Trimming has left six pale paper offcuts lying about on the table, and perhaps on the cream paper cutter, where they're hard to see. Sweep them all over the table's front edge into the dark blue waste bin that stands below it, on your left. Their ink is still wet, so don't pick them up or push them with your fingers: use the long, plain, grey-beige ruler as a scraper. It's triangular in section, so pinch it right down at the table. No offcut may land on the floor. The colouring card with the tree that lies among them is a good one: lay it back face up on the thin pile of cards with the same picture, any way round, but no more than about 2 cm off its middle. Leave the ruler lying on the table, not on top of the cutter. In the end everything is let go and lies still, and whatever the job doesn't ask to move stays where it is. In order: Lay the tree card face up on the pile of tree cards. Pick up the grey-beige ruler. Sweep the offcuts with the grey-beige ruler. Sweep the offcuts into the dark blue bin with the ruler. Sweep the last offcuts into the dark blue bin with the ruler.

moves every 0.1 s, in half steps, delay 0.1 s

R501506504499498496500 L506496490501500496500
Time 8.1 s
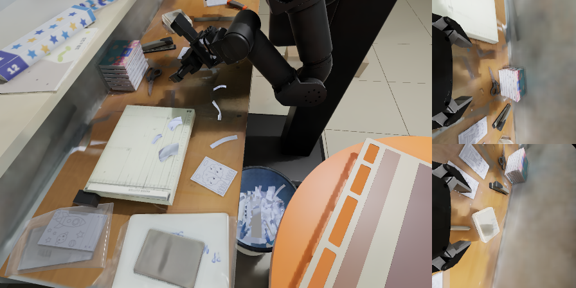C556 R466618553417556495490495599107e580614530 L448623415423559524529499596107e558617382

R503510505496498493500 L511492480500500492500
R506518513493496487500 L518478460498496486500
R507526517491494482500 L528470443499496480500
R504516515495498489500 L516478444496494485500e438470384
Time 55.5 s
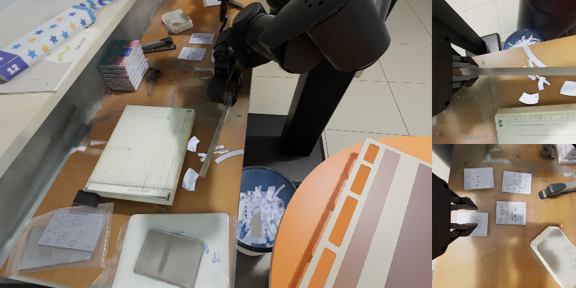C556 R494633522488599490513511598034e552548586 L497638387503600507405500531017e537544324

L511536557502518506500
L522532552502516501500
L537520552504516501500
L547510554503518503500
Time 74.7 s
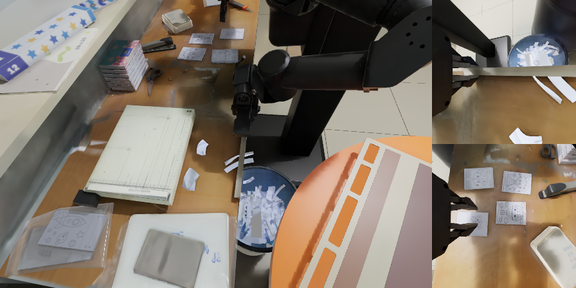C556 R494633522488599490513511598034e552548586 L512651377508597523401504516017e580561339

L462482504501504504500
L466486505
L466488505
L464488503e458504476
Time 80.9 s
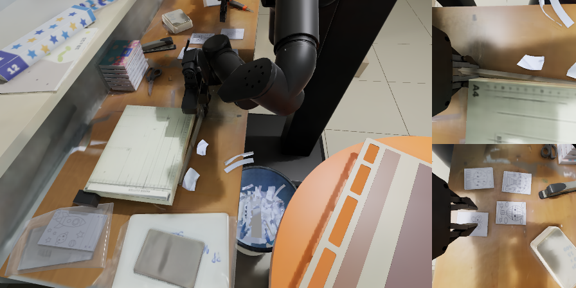C556 R494633522488599490513511598034e552548586 L471653388499600500400499508018e521577333

L531502494
L533502493499498498500
L535502493
L539502492499496498500
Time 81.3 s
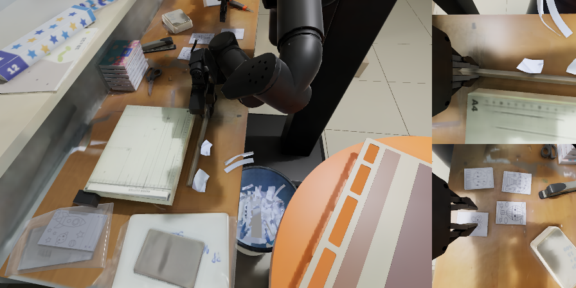C556 R494633522488599490513511598034e552548586 L476653387499600500400499508017e523573331

L543502491
L547502492
L549502491
L549502491
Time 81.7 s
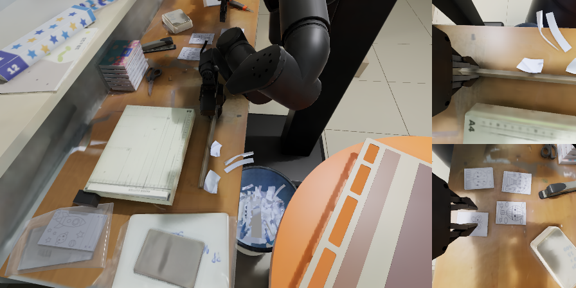C556 R494633522488599490513511598034e552548586 L484653386499600500400499506017e525568329

L549500489499498498500
L549500489e529488492
L549500489e548504494
L558506491501496496500
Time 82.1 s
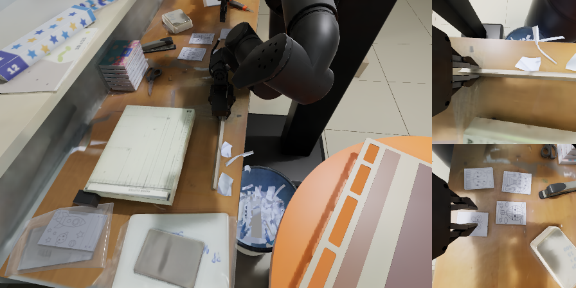C556 R494633522488599490513511598034e552548586 L492653384498600500400498506017e528563327

L556504491
L550502493
L544502495499496498500
L536504495
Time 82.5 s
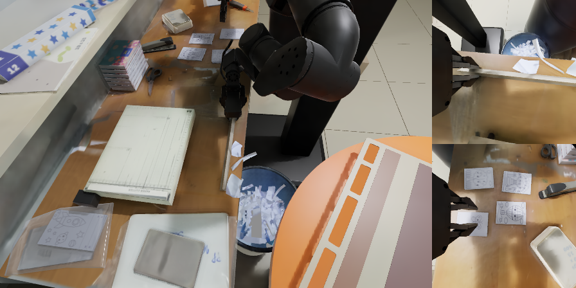C556 R494633522488599490513511598034e552548586 L501653382499600500400499504017e537562326

L530502494e544502501
L526502495e546502502
L526504495
L522502496
